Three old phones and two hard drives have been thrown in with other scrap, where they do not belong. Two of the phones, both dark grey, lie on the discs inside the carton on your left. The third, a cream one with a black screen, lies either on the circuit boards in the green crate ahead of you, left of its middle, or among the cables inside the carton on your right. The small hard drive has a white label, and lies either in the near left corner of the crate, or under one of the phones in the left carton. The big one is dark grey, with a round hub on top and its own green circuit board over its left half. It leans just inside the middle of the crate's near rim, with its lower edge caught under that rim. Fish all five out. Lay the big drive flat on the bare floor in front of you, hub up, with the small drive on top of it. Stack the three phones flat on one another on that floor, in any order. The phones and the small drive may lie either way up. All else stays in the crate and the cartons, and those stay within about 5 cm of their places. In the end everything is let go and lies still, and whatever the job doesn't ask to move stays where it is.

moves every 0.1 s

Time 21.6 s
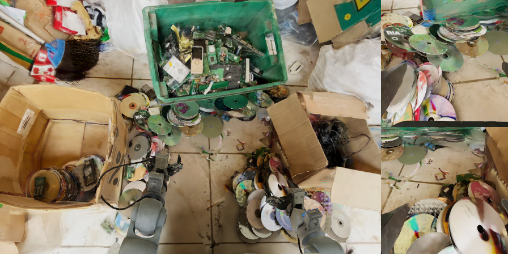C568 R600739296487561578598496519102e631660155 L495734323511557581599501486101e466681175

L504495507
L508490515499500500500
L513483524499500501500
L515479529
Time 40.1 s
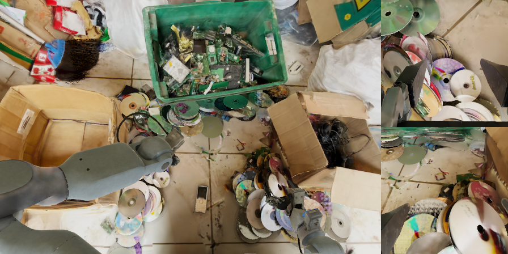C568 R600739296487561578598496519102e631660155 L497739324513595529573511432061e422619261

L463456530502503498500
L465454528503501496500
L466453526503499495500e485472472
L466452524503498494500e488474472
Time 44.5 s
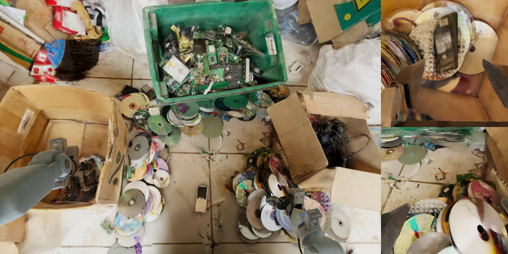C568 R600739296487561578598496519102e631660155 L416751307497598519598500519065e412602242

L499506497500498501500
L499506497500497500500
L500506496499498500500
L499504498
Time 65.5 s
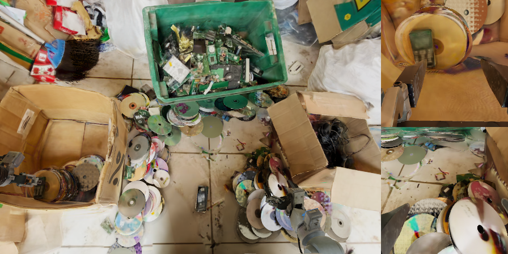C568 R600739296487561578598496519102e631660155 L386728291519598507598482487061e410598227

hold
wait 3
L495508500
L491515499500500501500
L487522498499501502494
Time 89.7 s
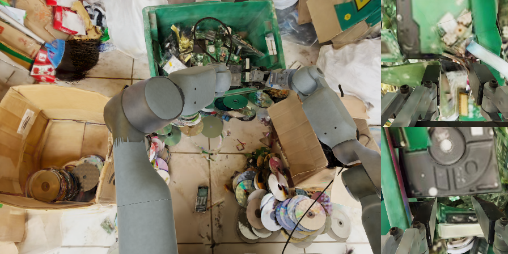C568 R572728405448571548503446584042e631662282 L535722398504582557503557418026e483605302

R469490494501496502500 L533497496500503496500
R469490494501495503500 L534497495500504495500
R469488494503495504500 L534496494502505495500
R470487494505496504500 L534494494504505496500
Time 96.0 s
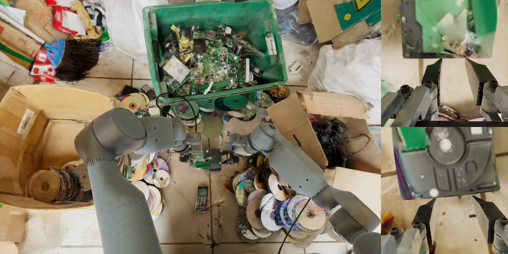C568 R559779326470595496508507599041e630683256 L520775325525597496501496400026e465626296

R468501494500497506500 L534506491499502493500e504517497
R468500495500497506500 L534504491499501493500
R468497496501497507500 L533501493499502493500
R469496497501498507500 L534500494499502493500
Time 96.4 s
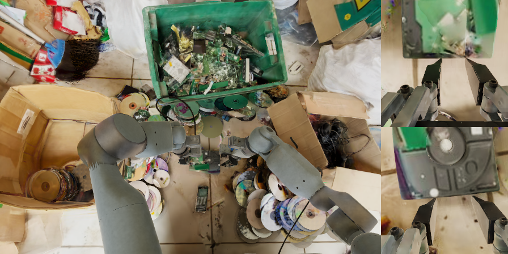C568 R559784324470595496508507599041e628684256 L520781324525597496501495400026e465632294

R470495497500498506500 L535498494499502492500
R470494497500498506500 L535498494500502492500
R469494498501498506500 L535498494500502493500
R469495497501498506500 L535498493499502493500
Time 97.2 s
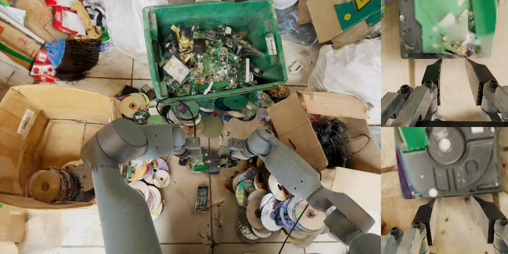C568 R559787324470595496508507599041e627685256 L520784324525597496500496400026e465636293

R469488498501497506500 L534491493499502493500
R469488498500497506500 L535491493499502493500
R469488498500497506500 L535491494499502493500
R470488498501498506500 L535491494499502493500
R469488498501498506500 L535491493499502493500
R478490497501497506500 L526493494499502493500
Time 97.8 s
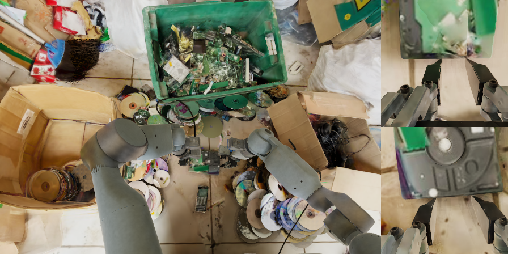C568 R559787324470595496508507599041e627685255 L520784323525597496500495400026e465636293

R487491496501497506500 L517494494499502493500
R497490495500498506500 L507493494499501493500
R506489497500499505500 L497493496500501495500
R506486499 L495483498
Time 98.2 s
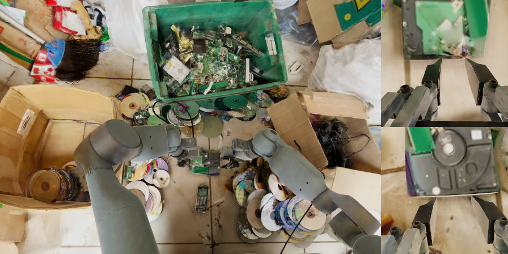C568 R559785322464593495505508600041e630684254 L520782322531595495499495400026e462635292

R506486500 L494474501
R503480500 L494462508502502502500
R505475500501500501500 L494454511503503503500e479467497
R506476500502501501500 L496457517505504504500e483470497
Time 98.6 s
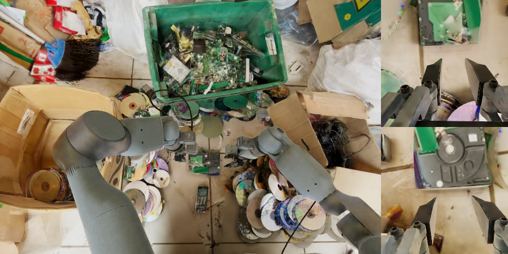C568 R562776322464593496506507600041e636683252 L515767325527596497496498400026e455623292

R505479499503501501500 L499464520506504504500
R504480498 L501468520506504504500
R503486498e504502490 L499478514505503503500
R503486499502501502500e505503487 L498479514505503504500
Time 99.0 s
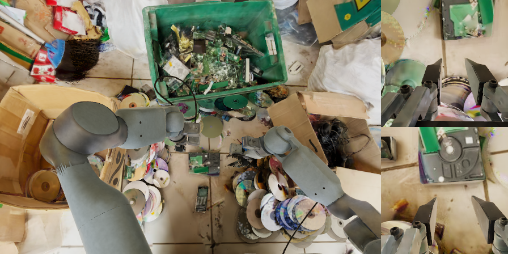C568 R564770322464593498506505600041e639682249 L515757332522597503492505400026e453615292

R503484497503502503500 L496475517506504505500
R506481498504501502500 L498469524507505505500
R504486500503501502500 L500479516505504504500
R504486500503501502500 L499480515505504504500
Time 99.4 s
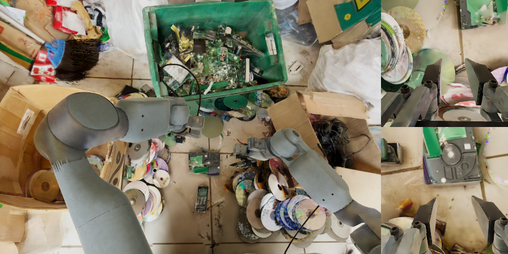C568 R565764321460592502507501600041e643682245 L513747340516598510487512402026e454607293

R506484498504502502500 L497476518505504505500e501485500
R507481498505502503500e509500480 L497469524507505506500e502481500
R504487498503501502500e504502484 L501478517505503503500
R505487498503501502500 L501479515504504503500
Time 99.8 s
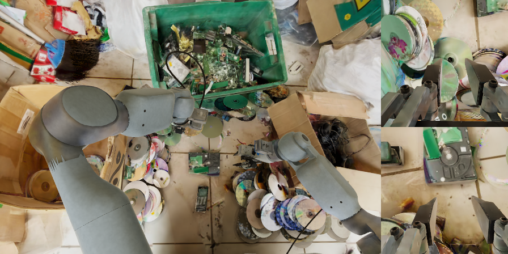C568 R567758320457590507509497600041e647681238 L511737348509598517480518404026e455600293

R506483498504501503500 L498476519505505505500
R507481498505502503500 L498471526507506506500
R504486499504501502500 L498480517505504504500
R504486497503501502500 L498481516505504504510
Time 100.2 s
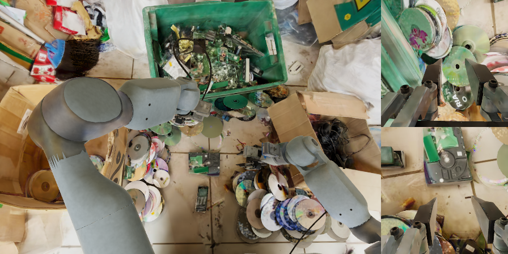C568 R569753319455588512511492599041e650680233 L510729355504597523473524407026e458595293

R506483498504502502500e503500482 L497478520506506505510
R508481498505502502500e503500479 L498473526507506505507
R503486497503501503500 L499481518504504503500
R504487498503501502500 L498481519504505504518
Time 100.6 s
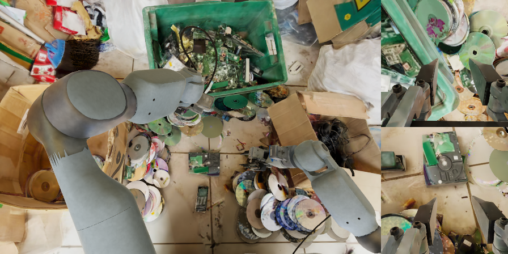C568 R571747318452586517513488598041e652680227 L508721363500595530466528411035e460589293

R507484499504501502500 L497478524506507505518
R507481498505501503500 L498473529507507505512
R505486499504501502500 L498482520504504503500
R505487498503501502500e500500484 L499482520504505503518
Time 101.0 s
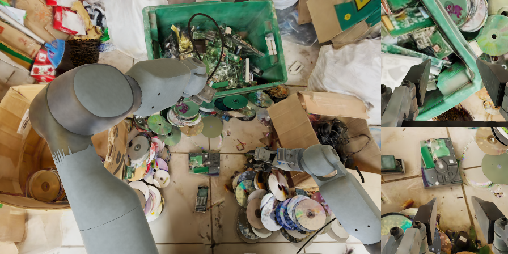C568 R573741317450584522515483597041e655678221 L507712373496592538455532417055e464584293

R506483498504502502500e501499482 L497479525506507504518
R506481497505502503500 L498475529507507505512
R504486498504501502500 L498482521505505503500
R505489498503501501500 L499486517503505502518e500499500
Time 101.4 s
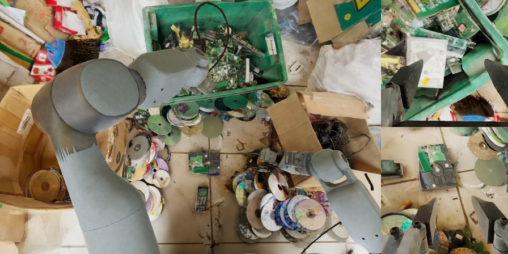C568 R575735316448581527518479596041e656678215 L506704382495589545446536423072e466581293

R504489499503501502500 L498487516503504503518e499501500
R504490499 L499487515503503502512
R504492499502501501500 L501491511502503501500
R503492500e497502492 L501492509502503501500
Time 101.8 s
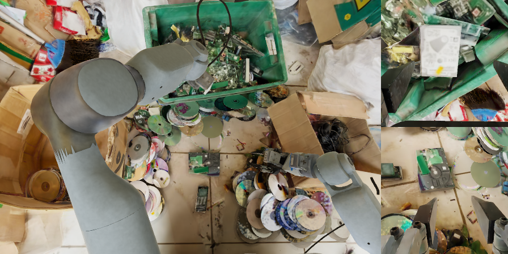C568 R576732315446579530519477595041e656677212 L505700387494587548442537427087e466581293

R502494500e496502493 L500493508502502502500
R501494500502500501500 L500494507502502501500
R501495499 L501494507502502501500
R501496499 L500494507
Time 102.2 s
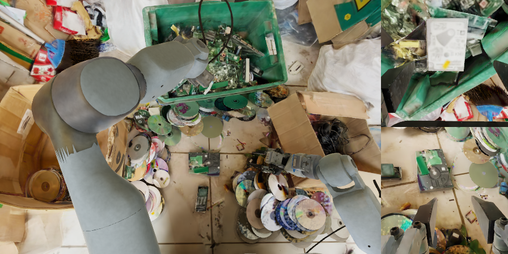C568 R577730315446578531520476595041e656677210 L505698390494586550440537429087e466581293

R502495500501501501500 L501494507501502501500e497503500
R502496500 L501495505e496503500
R501497501
R501498501
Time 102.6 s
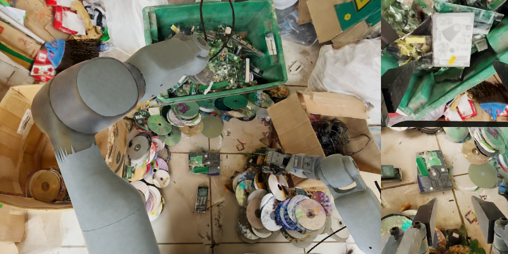C568 R577729315445578532520476595041e656677209 L505696392494586551439537430087e466581293

R501498501
R501498501
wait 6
L500509504
L500517508501500501500
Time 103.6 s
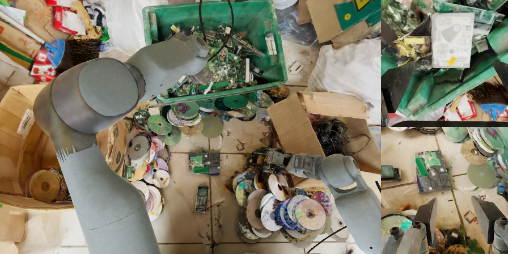C568 R577729315445577532521475595041e656677209 L504698393494586551439537430087e466583294

L500526511
L500531514501500502500
L498528515
L499524513e504528507
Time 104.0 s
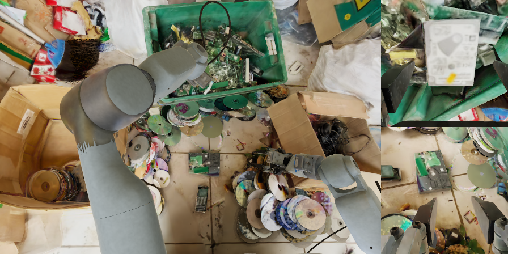C568 R577729315445577532521475595041e656677209 L504709398492585552437537431087e471592297

L498517512e499525504
L500515508
L500510507
L501507506
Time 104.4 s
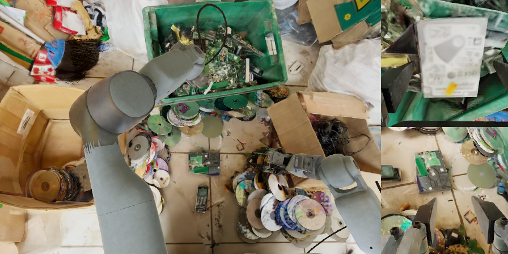C568 R577729315445577532521475595041e656677209 L503715401492585552438537431087e471599299

L502504504
L502502502
L503500501500501500460e497505500
L503500501500501500460e497504500
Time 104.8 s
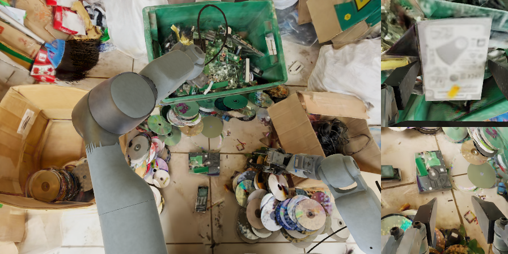C568 R577729315445577532521475595041e656677209 L503715402492585552437537431072e471601299

L502501500500500499460
L500501499500500499460
L500501499500500499460
L500501500500500500460
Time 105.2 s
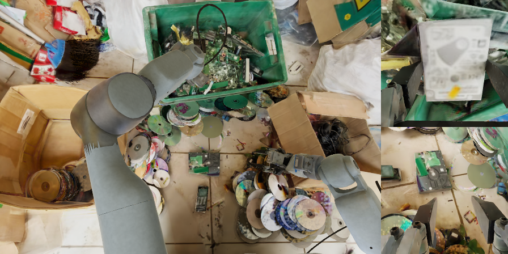C568 R577729315445577532521475595041e656677209 L504715402493585552438537431067e470601299

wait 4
L500497497
L501493495
L502486490
L503481487
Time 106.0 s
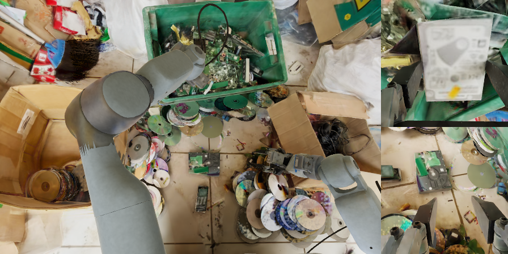C568 R577729315445577532521475595041e656677209 L504712399493585552437537431067e468598298

L504473484
L505468480e481478489
L505464476e478476486
L508463473
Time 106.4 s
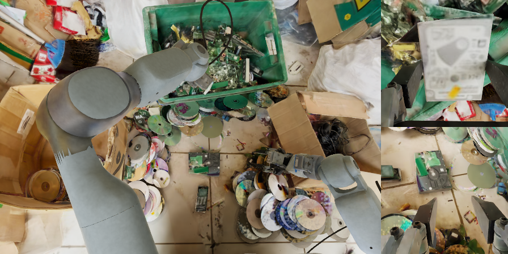C568 R577729315445577532521475595041e656677209 L504701391492585552438536430067e462590294

L508476484
L505490495
L501499499
hold
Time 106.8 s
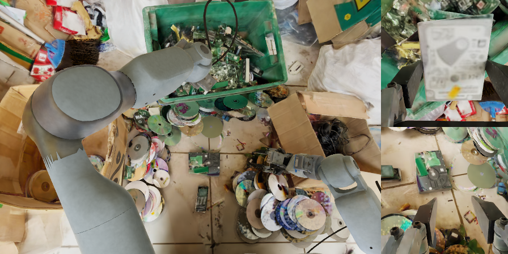C568 R577729315445577532521475595041e656677209 L505697388493585552437537431067e460586292

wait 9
L504507491498501498490
L507515482495503495490
L509522474492505494490
L510525472492506494490
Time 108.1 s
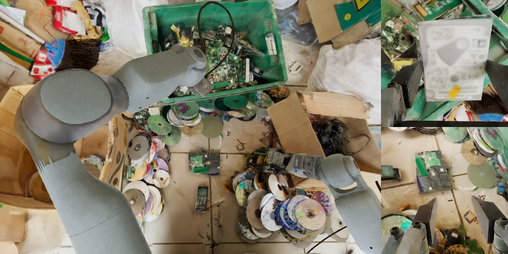C568 R577729315445577532521475595041e656677209 L508702381501589546437536432067e456588290

L510522475493505494490
L510522474493504494490
L511523473493504494490
L512526471492504494490
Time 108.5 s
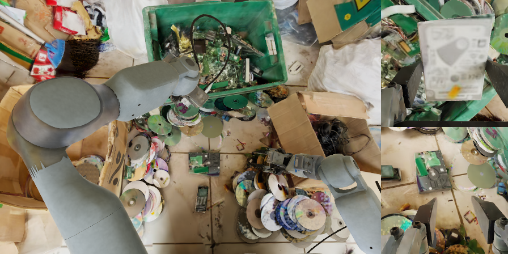C568 R577729315445577532521475595041e656677209 L512711371511592537436535432067e452591289

L508518481494502496490
L508517482495501497490e495515500
L511521478494500497490e495517501
L513527471492500497490
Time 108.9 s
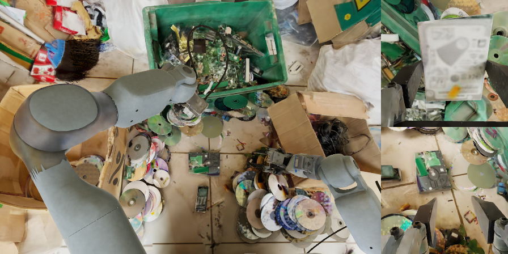C568 R577729315445577532521475595041e656677209 L515719363516594530437533430067e450597289

L510518480495500498490
L510518482496499499490
L513522478494497499490
L516527472493496499490
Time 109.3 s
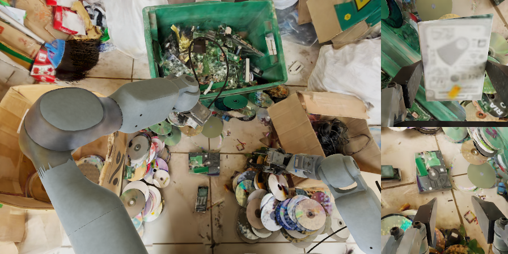C568 R577729315445577532521475595041e656677209 L519727355517596524441529425067e451601291

L511518481495498499490
L512518482496496500490
L514522480495493502490
L518528474493493502490
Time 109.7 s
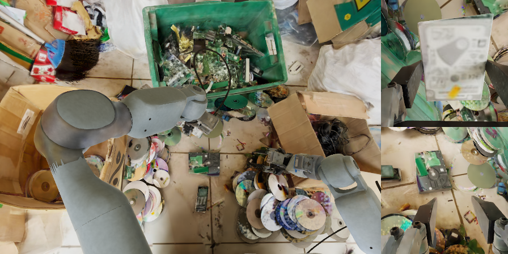C568 R577729315445577532521475595041e656677209 L524735347514597518447523418067e455606293

L512519482496496501490e507517504
L510518485496494502490e507518503
L513522481495491502490
L518527475494491502490
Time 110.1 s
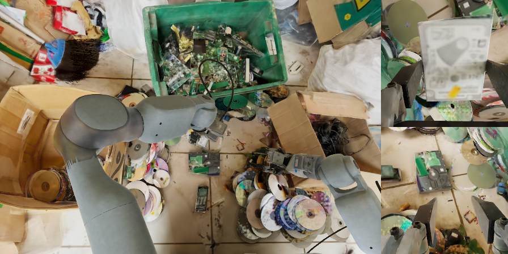C568 R577729315445577532521475595041e656677209 L528743340509599513456516412067e459614295

L511518484496494502490
L511518486496495502490
L512523484496492502490
L516530477495491503490
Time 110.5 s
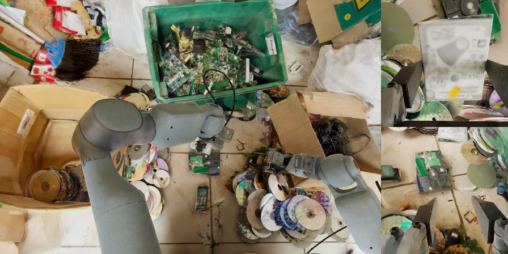C568 R577729315445577532521475595041e656677209 L532751334504600508465509407067e465621297

L511520484496495502490
L510521488497496501490
L509527489497495501490
L512534482496495501490e521524501
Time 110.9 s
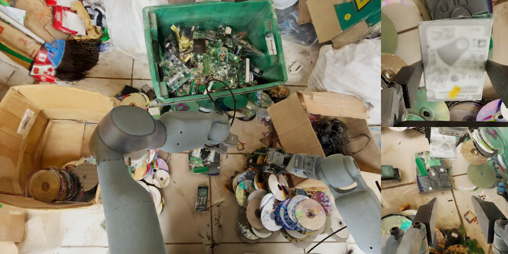C568 R577729315445577532521475595041e656677209 L537761328502600504472504404067e471629297

L508523488498496501490e516513501
L504524493499498501490
L504531493499498501490
L505528490
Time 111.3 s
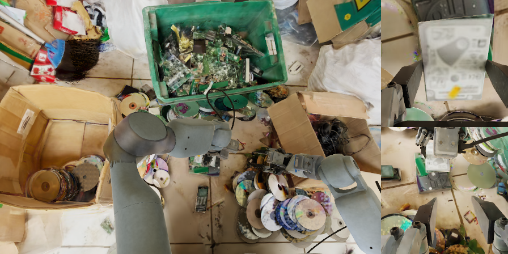C568 R577729315445577532521475595041e656677209 L539771325500600503476503403067e476636297

L504524491
L504524496499499500490
L503522495
L502516496
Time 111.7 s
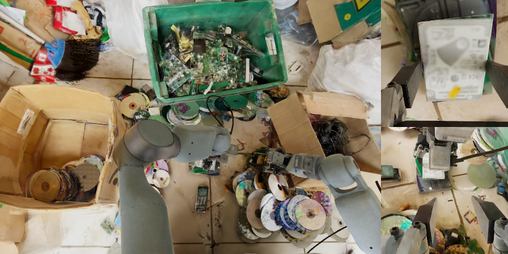C568 R577729315445577532521475595041e656677209 L540779324500600502477502403067e480642295

L502510498
L502507498
L502506498
L502506499
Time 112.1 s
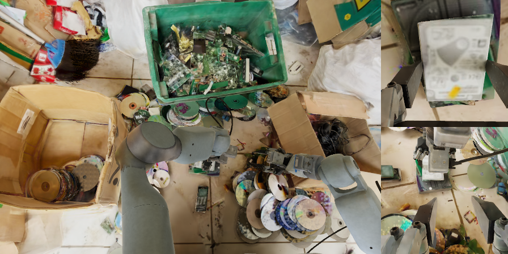C568 R577729315445577532521475595041e656677209 L540782324500600502478502403067e481643295

L502504499500501500517
L502502498500501500517
L502501498500501500514
L502501498
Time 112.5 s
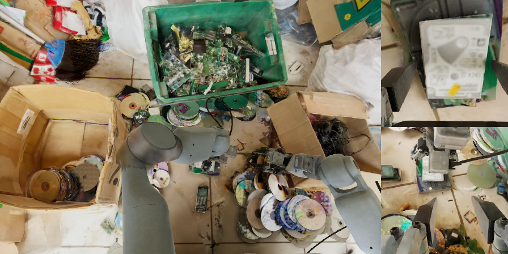C568 R577729315445577532521475595041e656677209 L540782324500600502477502403082e482644295

L502501498
L502501498
L502501498
L501499498
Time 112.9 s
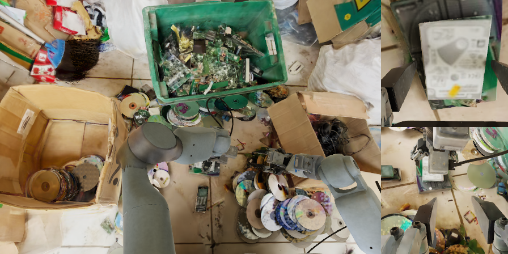C568 R577729315445577532521475595041e656677209 L540782323500600502477502403082e482643295

L501497499
L500486500
L498475502
L493463502500499498500
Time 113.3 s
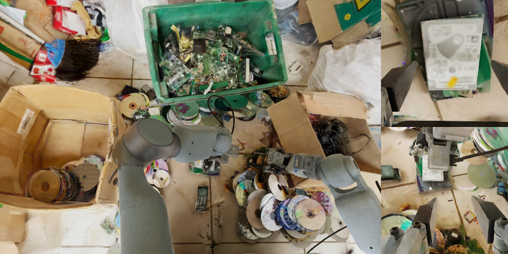C568 R577729315445577532521475595041e656677209 L540776323500600502476502403082e478639296

L489456502500500496500
L478454504500500494500
L473454503500500492500
L467456503500500492500
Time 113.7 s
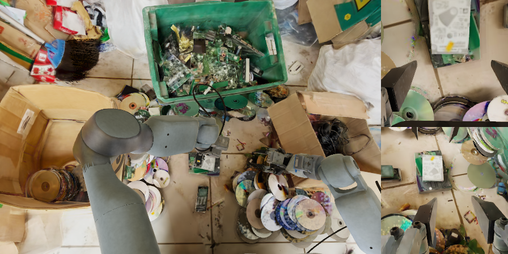C568 R577729315445577532521475595041e656677209 L529758325509600502477504403082e461626294

L467456503500500491500
L481473502500500495500
L493491501
L503499496
